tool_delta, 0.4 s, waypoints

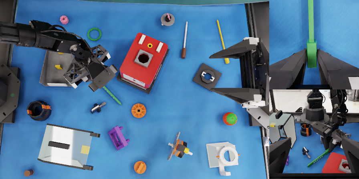R 185 498 152, -100 1 2, 2 -3 100, 68. L -127 773 221, 13 98 -16, -71 -2 -70, 11. Camera 790, 1 97 22, 100 -1 0

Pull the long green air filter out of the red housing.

R501500500500500500500 L497501501500499500489
